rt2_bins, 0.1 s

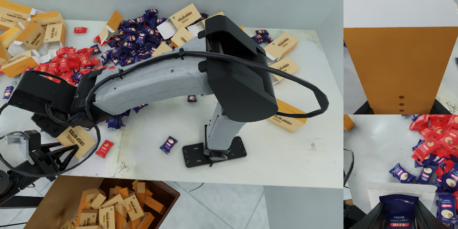R 141 33 160, 38 66 -65, 75 -63 -20, 29. L 78 26 73, 59 -71 -37, -57 -70 43, 40. Camera -122 -235 599, 43 -8 -90, -18 -98 0

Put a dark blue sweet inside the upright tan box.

0 127 128 126 128 128 128 195 128 128 128 128 128 128 156
